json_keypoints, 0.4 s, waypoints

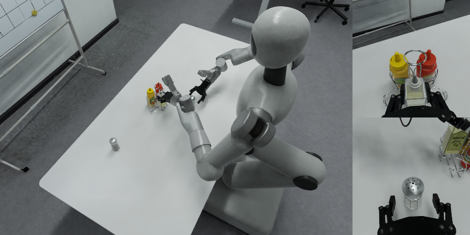R 384 -131 65, 27 82 -50, 95 -31 0, 70. L 543 -7 123, 81 -30 -49, -35 -94 1, 37. Camera 3 788 1232, 28 -51 -81, -87 -49 0
{"right": {"points": [351.4, -230.0, 124.9, 341.0, -117.3, 64.6, 426.7, -145.4, 64.9]}, "left": {"points": [445.3, 30.0, 181.8, 533.2, -33.1, 122.7, 552.9, 20.0, 122.4]}}

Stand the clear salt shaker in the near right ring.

{"right": {"points": [356.7, -210.4, 112.8, 369.3, -104.6, 53.8, 409.0, -117.5, 53.9]}, "left": {"points": [444.3, 30.3, 166.8, 534.4, -26.0, 107.1, 549.1, 13.4, 106.9]}}
